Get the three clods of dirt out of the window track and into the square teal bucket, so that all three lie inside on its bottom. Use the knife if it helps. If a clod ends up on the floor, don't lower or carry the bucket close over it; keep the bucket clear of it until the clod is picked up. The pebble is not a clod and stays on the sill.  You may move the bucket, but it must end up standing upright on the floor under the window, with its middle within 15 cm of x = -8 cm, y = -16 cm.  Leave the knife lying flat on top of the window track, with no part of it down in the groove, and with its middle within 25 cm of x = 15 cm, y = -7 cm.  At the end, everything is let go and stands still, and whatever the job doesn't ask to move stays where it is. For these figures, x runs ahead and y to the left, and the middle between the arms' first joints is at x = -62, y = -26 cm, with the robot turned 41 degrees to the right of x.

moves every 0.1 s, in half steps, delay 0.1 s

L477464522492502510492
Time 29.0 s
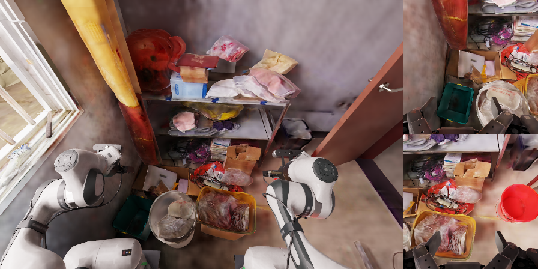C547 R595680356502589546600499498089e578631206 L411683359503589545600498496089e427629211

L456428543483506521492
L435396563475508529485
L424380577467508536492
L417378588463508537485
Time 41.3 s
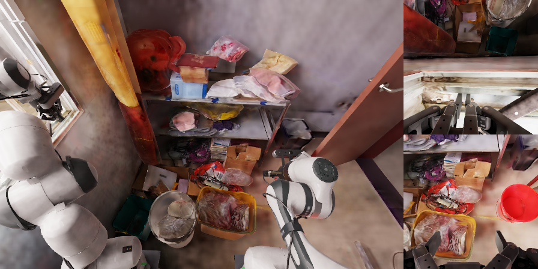C547 R595680356502589546600499498089e578631206 L340635395504599512495512401013e405609300

L493460484488492508513
L490472492490492506505
L488482497492492507500
L488486499492492507500
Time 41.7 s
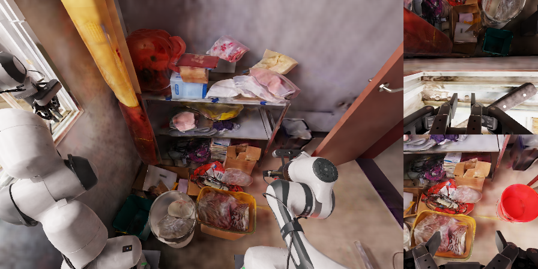C547 R595680356502589546600499498089e578631206 L341631393503600509495510401026e404610302

L490486500492492507500
L492486500495492505500
L492484498495492505500
L492484498495492505500
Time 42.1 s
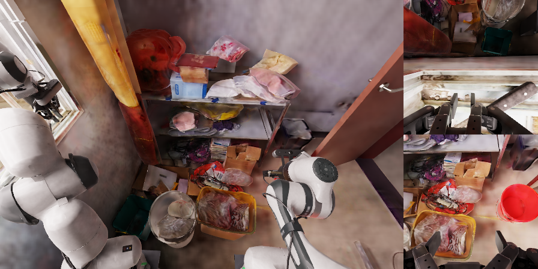C547 R595680356502589546600499498089e578631206 L340632394503600509495509401025e404611303

L492484498495492505500
L494484499495492505500
L494486499495492505500
L494486499495492505500
L494486499495492505500
L494494499493492505500
L494504499489494504500
L492512498487494501500
L492518498487494501500
L490516500487494501500
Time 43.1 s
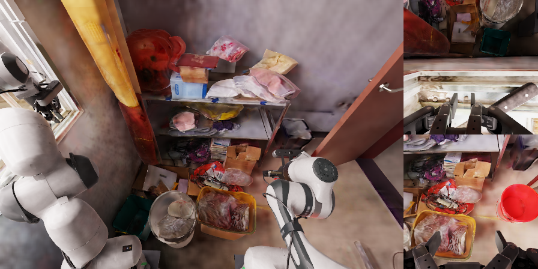C547 R595680356502589546600499498089e578631206 L340634394504600506495506400025e403612304

L490512498489494502500
L492508498491494502500
L493504496493494503500
L495502497493494503500
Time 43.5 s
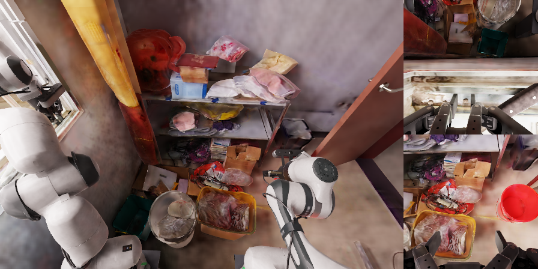C547 R595680356502589546600499498089e578631206 L340638394505600503496503400025e403612306

L495502495495494503500
L495506495495494503500
L495510495495496503500
L495512495495496503500
L495516495495496503500
L495516495493496503500
L495516495493496503500
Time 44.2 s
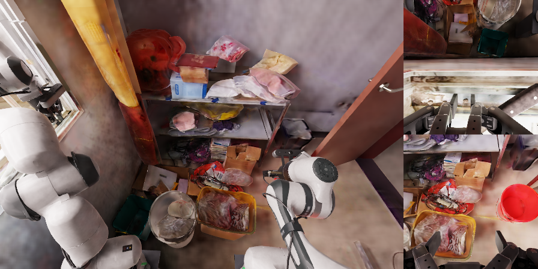C547 R595680356502589546600499498089e578631206 L339638394505600504496504400025e403612306

L495516495493496503500
L495516495493496503500
L495516495493496503500
L495516495493496503500
L495516495493496503500
L495516495493496503500
L495516495493496503500
L495516495493496503500
L495516495493496503500
L495516495493496503500
L495516495493496503500
L495516495493496503474
L495516495493496503474
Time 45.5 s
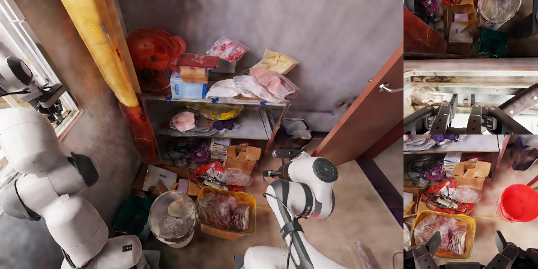C547 R595680356502589546600499498089e578631206 L339638394505600504496504400023e403612305

L497516497493496503477
L500516502496496501487
L501516504496496501493
L501516504496496501493
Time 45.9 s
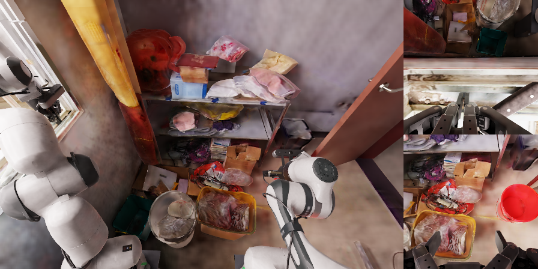C547 R595680356502589546600499498089e578631206 L339638393504600503496503400008e403612305

L501516504496496501493
L501516504496496501493
L501516504496496501493
L501516504496496501493
L501516504496496501493
L501504504496496501493
L501490504496496501493
L501474504498496502493
L501458504501496504493
L503436505509496506493
L505418503517496508493
L506430501515496505493
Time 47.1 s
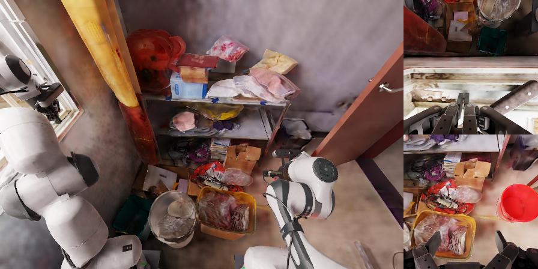C547 R595680356502589546600499498089e578631206 L338634393502600505496505400008e403612305

L506444499511496505493
L507462504508496502493
L507474508506496501493
L504480509506496501493
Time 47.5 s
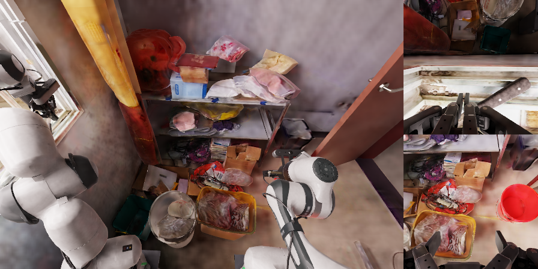C547 R595680356502589546600499498089e578631206 L339630392501600508496508400008e403611303

L504480509506496501493
L506480510504496501493
L507480508504496501493
L507480508504496501493
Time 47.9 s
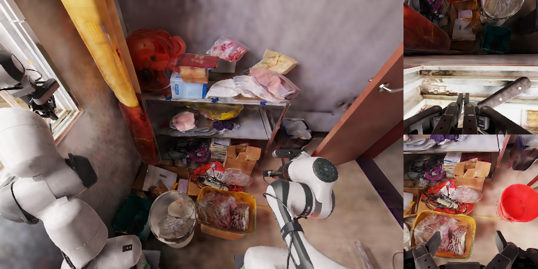C547 R595680356502589546600499498089e578631206 L339630392501600508496508400008e403611303

L507480508504496501493
L507480508504496501493
L507480508504496501493
L507480508504496501493
L505482505
L502488502
L500496500
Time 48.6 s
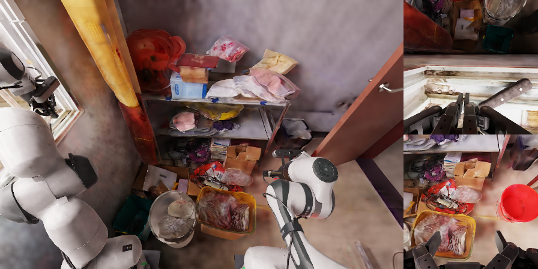C547 R595680356502589546600499498089e578631206 L339627394500599510498510401008e403611303

hold
L500504498
L502504498
L502504498
L502504498
L502504498
L502504498
L500504498
L500504498
L500504498
L500504498
L528500492503498503493
L558496488510498508493
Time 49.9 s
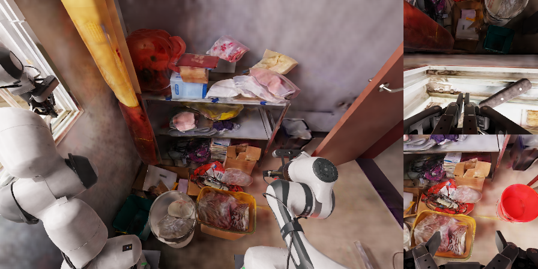C547 R595680356502589546600499498089e578631206 L340627394500599511498511401008e404610301

L584492480516498512493
L584494471514500511493
L591510459514502511493
L590530454514502511493
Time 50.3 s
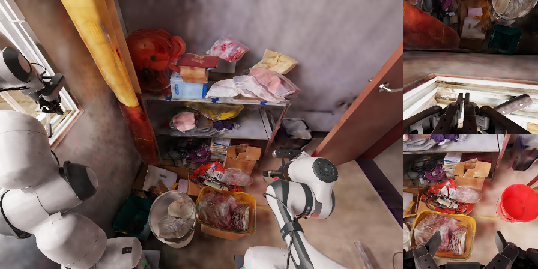C547 R595680356502589546600499498089e578631206 L350623394495598518500518402008e410606290

L594546453513502513493
L578546460512502511493
L567566457506506510493
L553582454500506508493
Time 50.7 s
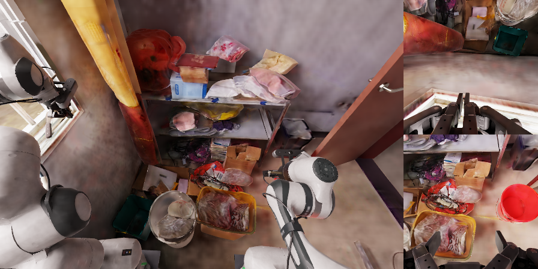C547 R595680356502589546600499498089e578631206 L362625390490597524499524403008e415603273

L547598455494506509493
L537588463494506509493
L536588467496506509493
L534590467496508509493
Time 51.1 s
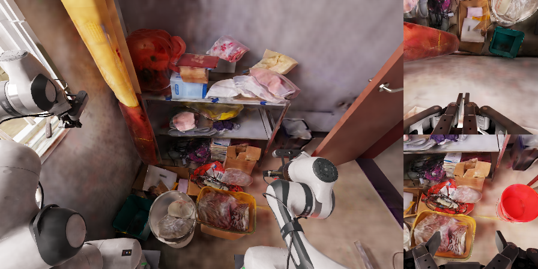C547 R595680356502589546600499498089e578631206 L368637385489597521498521402008e417603263

L537596463496508509493
L532582466496506507493
L533582464496506507493
L533586464496508509493
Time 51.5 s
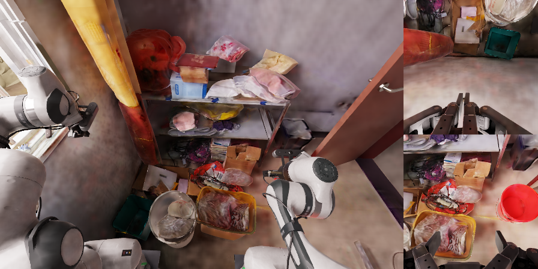C547 R595680356502589546600499498089e578631206 L373648382488598518496517402008e418603257

L535592463496508509493
L532580468496508509493
L532582468496508509493
L532586466496508509493
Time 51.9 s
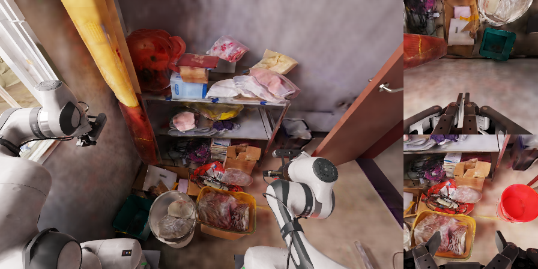C547 R595680356502589546600499498089e578631206 L377659378487598514494514401008e419604253

L534594465496508509493
L529582470498508508493
L527584471498508508493
L525588471496508507493
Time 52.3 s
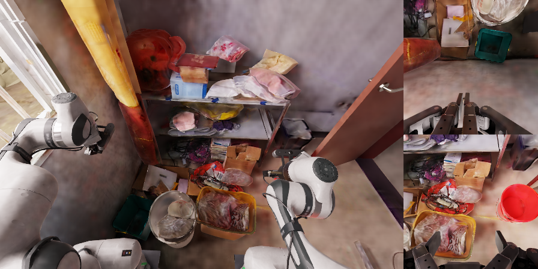C547 R595680356502589546600499498089e578631206 L382670374485598512492511401008e420605249

L527596471496510507493
L524582475496510507493
L521586478497510505493
L517590479498510502493
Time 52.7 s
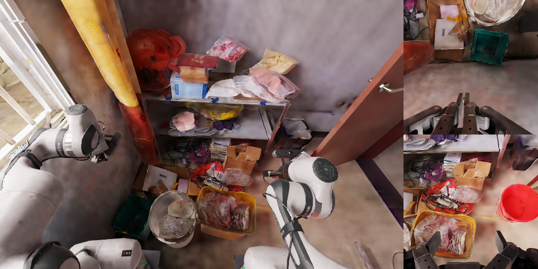C547 R595680356502589546600499498089e578631206 L385682371484598509490507401008e420606248

L517598479498510500493
L513586480500508500493
L510590482498510500493
L505594485498510498493
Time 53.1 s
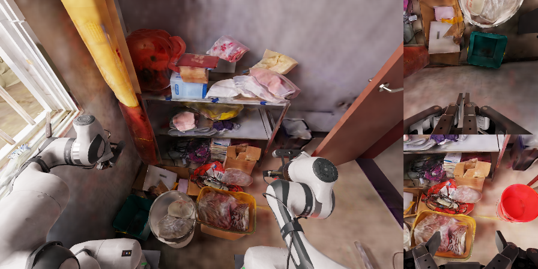C547 R595680356502589546600499498089e578631206 L387694369486599507489506401008e420606248

L505602487497510497493
L504590491497510497493
L504594493497512497493
L504598493497514497493
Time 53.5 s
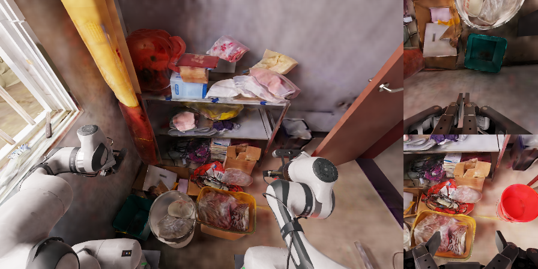C547 R595680356502589546600499498089e578631206 L387706367488599506489505401008e419605250

L504608491495516497493
L504594491495516497493
L504596491495516497493
L504598493495516497493
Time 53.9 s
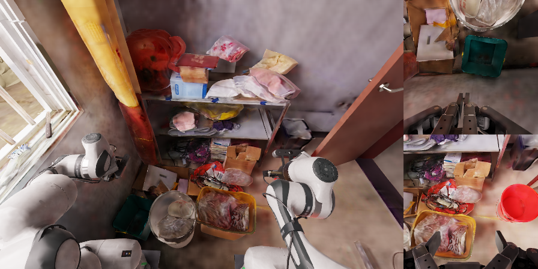C547 R595680356502589546600499498089e578631206 L387718366491599504487503401008e418604256

L506606491495518495493
L506592491495516497493
L506594489495516495493
L506598489495516495493
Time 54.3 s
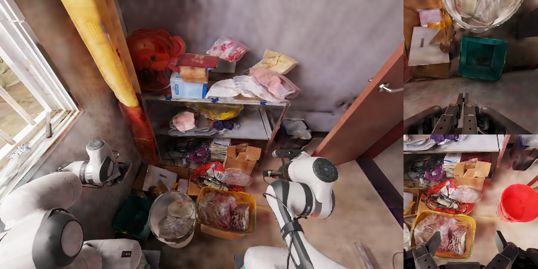C547 R595680356502589546600499498089e578631206 L387731365493600502485501401008e416603264

L507606487495516493493
L509592486495514493493
L509594486497514493493
L507596485497512495493
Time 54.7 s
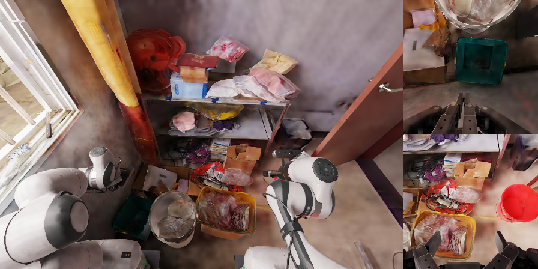C547 R595680356502589546600499498089e578631206 L386743363495600500482499402008e415603275

L506604481499512496493
L506592483499512496493
L504594480498512498493
L503596478498512498493
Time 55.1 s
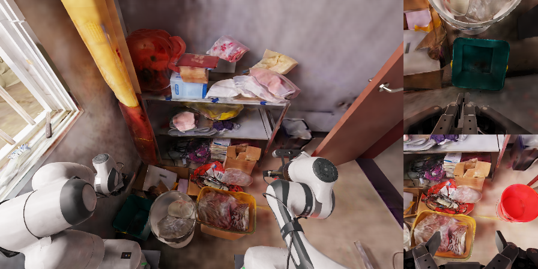C547 R595680356502589546600499498089e578631206 L386755362497600500481500402008e414604286

L501604476498512498493
L499590477498512500493
L497592475498514502493
L497594475500514502493
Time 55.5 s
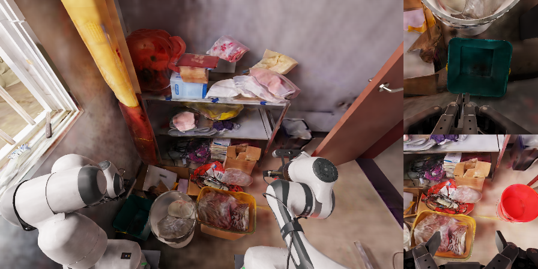C547 R595680356502589546600499498089e578631206 L386768359499600500480500402008e414608300

L493600474500512500493
L489586475500512502493
L485590474498512502493
L486592479498512500493
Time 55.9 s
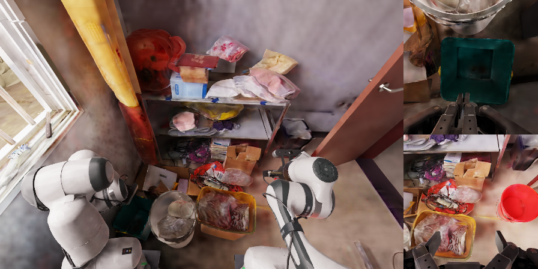C547 R595680356502589546600499498089e578631206 L386780356499600500478500402008e410614312

L486600479500512500493
L488586481500510500493
L488592479500510500493
L492594482500510500493
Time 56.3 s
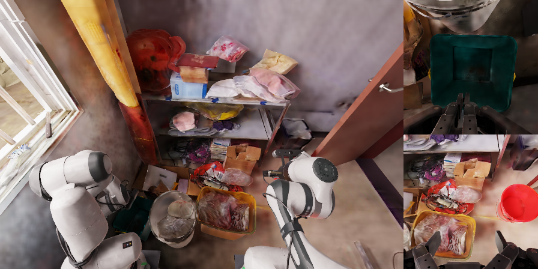C547 R595680356502589546600499498089e578631206 L385792353500600500477500403008e402623321

L491602484500512500493
L493588486500512500493
L494592489500512500493
L494596490502512502493
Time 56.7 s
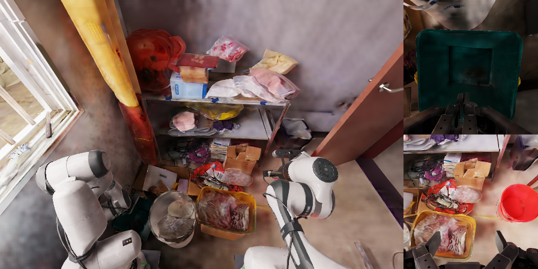C547 R595680356502589546600499498089e578631206 L384804351501600499478499403008e394634329

L496602491502512502493
L498588491502512502493
L497592493502512500493
L497596495502510500493
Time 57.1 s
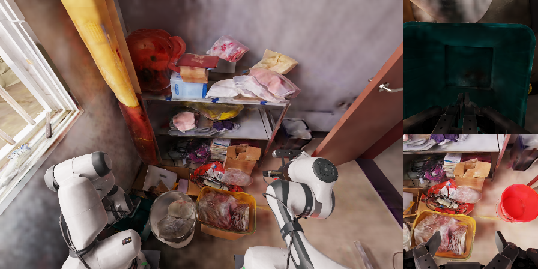C547 R595680356502589546600499498089e578631206 L384817350501600499476499403008e389647336

L497602497502510500493
L497588497502510502493
L498592498502510502493
L497594497502510502493
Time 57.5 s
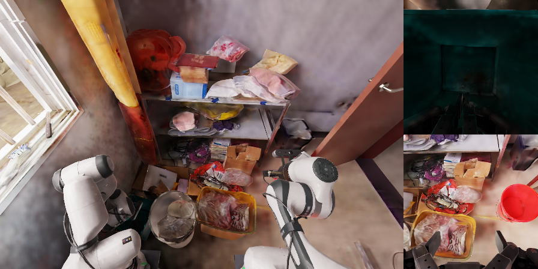C547 R595680356502589546600499498089e578631206 L384829350502600499476499403008e385660340

L495602497502508502493
L493586496501508504493
L491592494501508504493
L489594494501508504493
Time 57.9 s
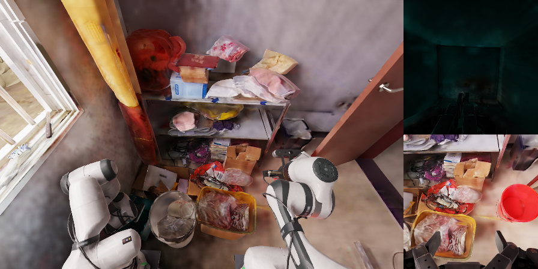C547 R595680356502589546600499498089e578631206 L385842351503600499476500403008e384672342

L489602494501508504493
L487588493503508505493
L489590494503508507493
L489588494503508507493
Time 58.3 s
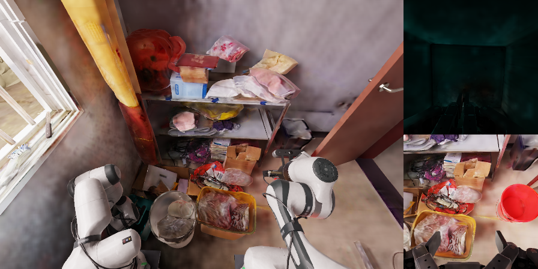C547 R595680356502589546600499498089e578631206 L385854351503600499476500403008e383685343

L489584494501508506493
L489576495501510506493
L489566494501510506493
L489554494501510506493
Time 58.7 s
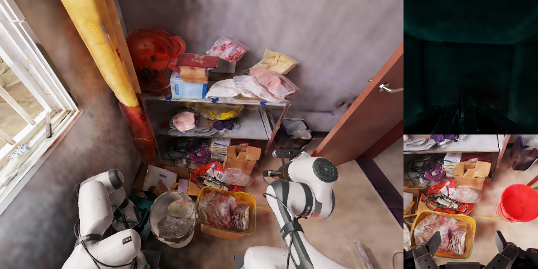C547 R595680356502589546600499498089e578631206 L385865351503600500477500403008e383695342

L489544494501510506493
L489536494499510506493
L490530492499510506493
L492526492499512504493
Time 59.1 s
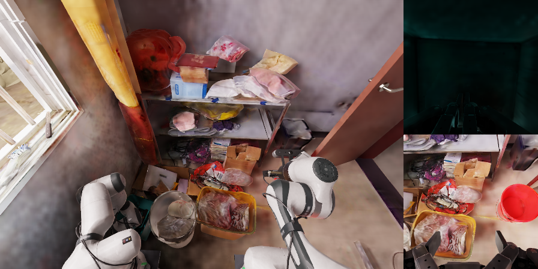C547 R595680356502589546600499498089e578631206 L384870351502600500477501403008e384701341

L492524490499512504493
L492524488497510503493
L492520488497510503493
L493516486497510503514
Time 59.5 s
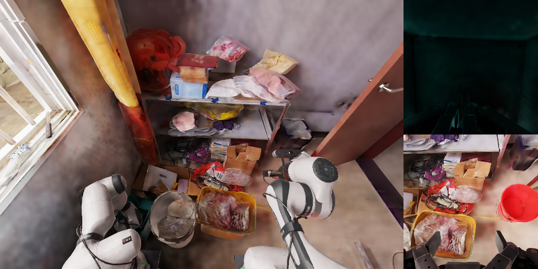C547 R595680356502589546600499498089e578631206 L384873352502600501477502403008e384703341

L493510486497510503507
L493506486497510503507
L493504486497510503500
L493504486497512503500
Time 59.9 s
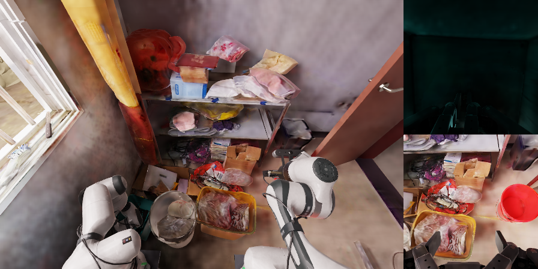C547 R595680356502589546600499498089e578631206 L384874352502600501477502403014e384705341

L495504485497512503500
L495504485497510503500
L495504485497510503500
L493502484497510503500
L493502486497510503500
L493502486497510503500
L493502486497510503500
L493502486497510503500
L495502485497510503500
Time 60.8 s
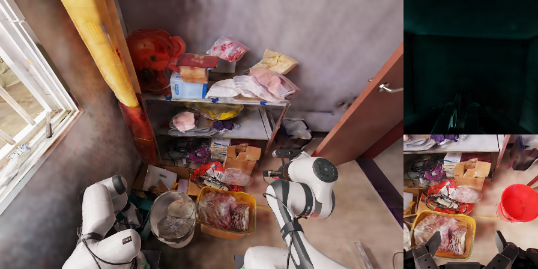C547 R595680356502589546600499498089e578631206 L384874351502600501476502403014e384705341

L495502487497510503500
L498500489497508503500
L501500494498506502500
L501498496
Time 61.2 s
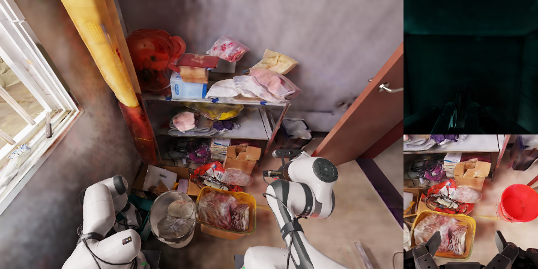C547 R595680356502589546600499498089e578631206 L383874350501600501474501404014e385705341

L501498496
L501498494
L499498494
L499498494
L499498494
L501498494
L501498494
L501498494
L501450496
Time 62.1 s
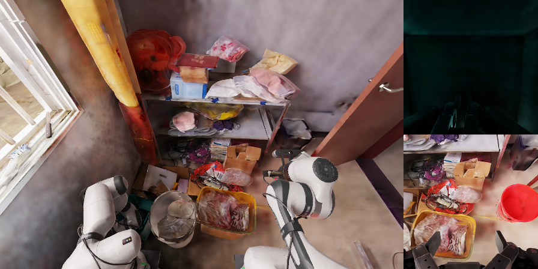C547 R595680356502589546600499498089e578631206 L383874350501600500473501404014e385704341

L501400496
L501352496
L499316496
L502344492
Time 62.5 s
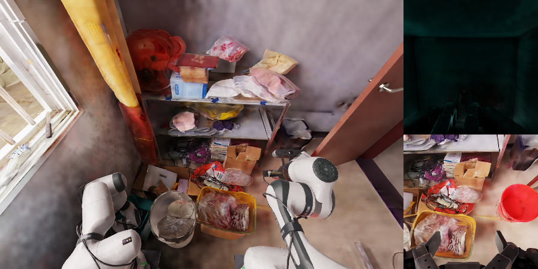C547 R595680356502589546600499498089e578631206 L383861352501600501473501404014e384692343

L503336486
L506332481
L509318479
L508354481
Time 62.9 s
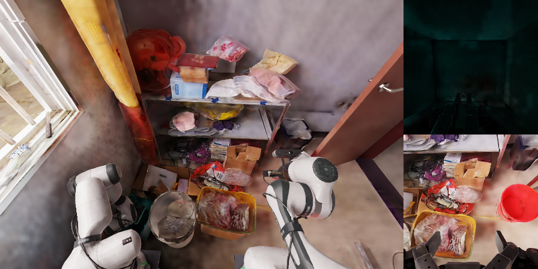C547 R595680356502589546600499498089e578631206 L382844352501600501473501404014e385675343

L508346481
L508338481
L508322483
L508356483
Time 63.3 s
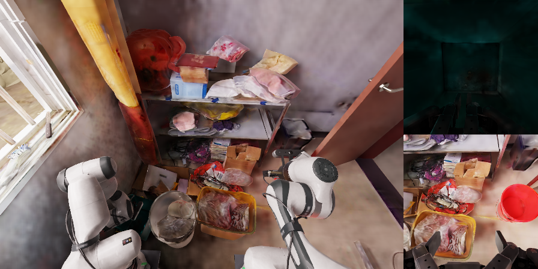C547 R595680356502589546600499498089e578631206 L382825352501600501473501404014e387656339

L509346488
L512338490496500501500
L516324502
L515358499
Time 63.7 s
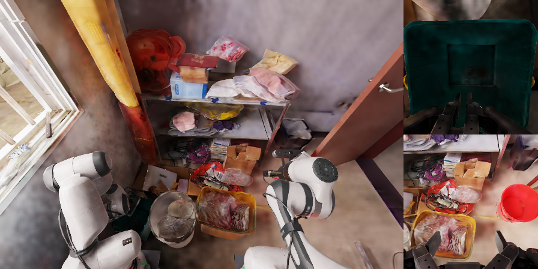C547 R595680356502589546600499498089e578631206 L383807354500600500473500404014e393637331

L518350504500498502500
L520344504
L518332510499498504500
L521316517499498504500
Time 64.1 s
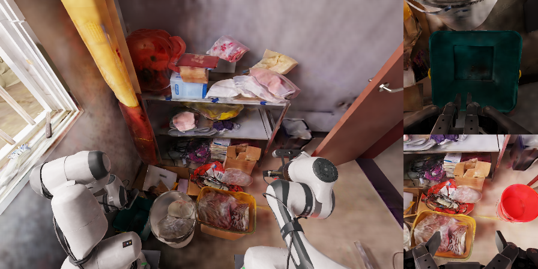C547 R595680356502589546600499498089e578631206 L384788357499600499475499403014e403620318

L521356509
L523354507502498500500
L520354500502498500500
L516340503502498502500
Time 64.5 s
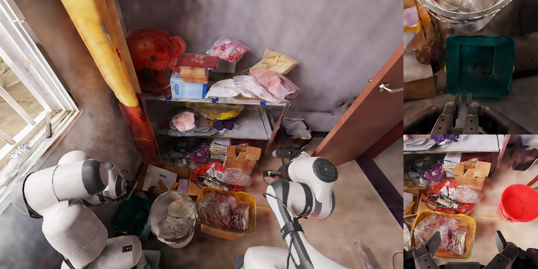C547 R595680356502589546600499498089e578631206 L386768362498600499476498403014e412608299

L515326507503496503500
L512316511507496506500
L510314510508496508500
L508316508510496510500
